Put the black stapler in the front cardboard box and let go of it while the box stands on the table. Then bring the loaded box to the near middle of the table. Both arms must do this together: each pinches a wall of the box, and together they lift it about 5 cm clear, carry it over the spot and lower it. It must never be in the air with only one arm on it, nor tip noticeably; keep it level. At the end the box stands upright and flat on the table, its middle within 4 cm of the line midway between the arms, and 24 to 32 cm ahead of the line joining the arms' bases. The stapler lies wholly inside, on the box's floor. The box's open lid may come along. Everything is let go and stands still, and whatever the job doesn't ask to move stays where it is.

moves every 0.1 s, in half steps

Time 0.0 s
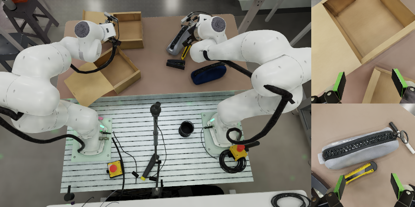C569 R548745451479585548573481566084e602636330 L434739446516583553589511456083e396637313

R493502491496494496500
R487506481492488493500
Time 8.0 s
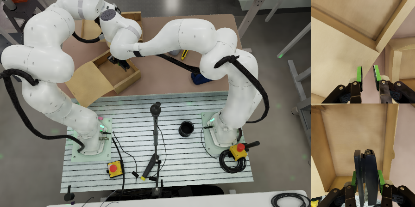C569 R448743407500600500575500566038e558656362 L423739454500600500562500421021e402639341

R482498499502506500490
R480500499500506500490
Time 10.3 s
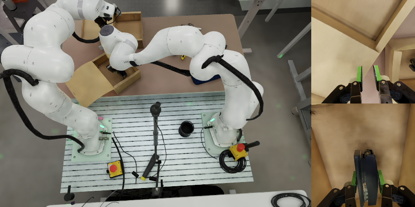C569 R442764405500600500577500564038e550664365 L423739454500600500561500421021e402639340

R500520500
R498518502
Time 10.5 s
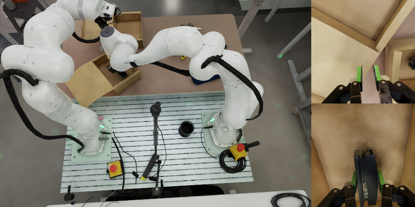C569 R442766405500600500577500564038e550665365 L423739454500600500561500421021e402639340

R498514502
R498514500
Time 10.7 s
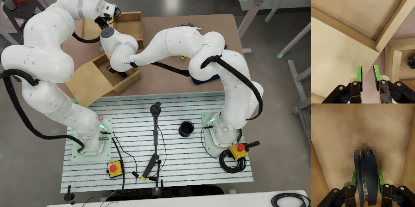C569 R442767406500600500577500564038e549665366 L423739454500600500561500421021e402639340

R500516500
R500510502
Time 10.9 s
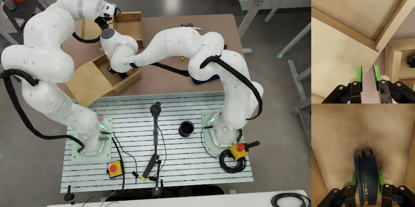C569 R442769405500600500577500564038e549666366 L423739454500600500561500421021e402639340

hold
R500502502500498500526
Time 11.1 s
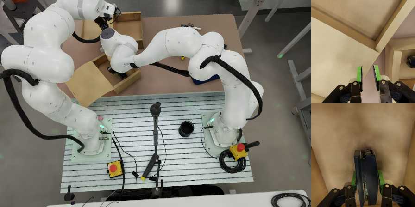C569 R442769405500600500577500564038e549666366 L423739454500600500561500421021e402639340

R500502502500498500526
R500502502500500500525
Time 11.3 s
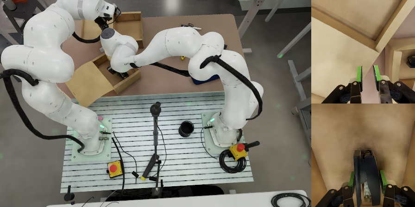C569 R442769406500600500577500564049e549666366 L423739454500600500561500421021e402639340

R500502500500500500518
R498502500500500500509
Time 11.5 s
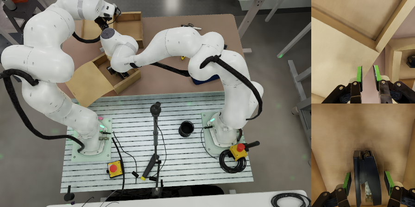C569 R442769406500600500577500564063e549666366 L423739454500600500561500421021e402639340

hold
hold
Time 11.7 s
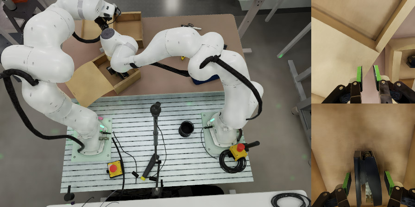C569 R442769406500600500577500564063e549666366 L423739454500600500561500421021e402639340

hold
hold
R500476500
